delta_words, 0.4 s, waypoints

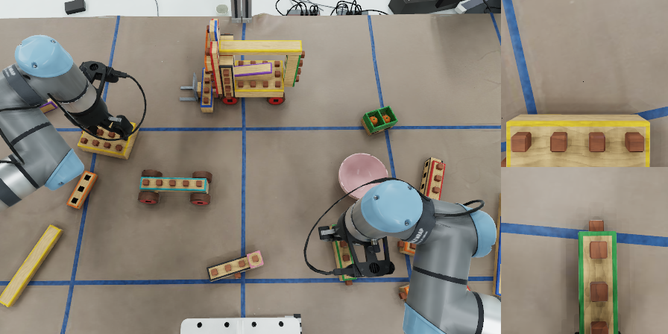R 216 781 114, 0 100 0, -99 0 -10, 32. L -363 767 376, 0 100 0, 98 0 -21, 83. Camera 805, 0 94 35, 100 0 0

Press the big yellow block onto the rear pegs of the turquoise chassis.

R left 1 up 22 tipaway 0 close 32 L ccw 1 close 40
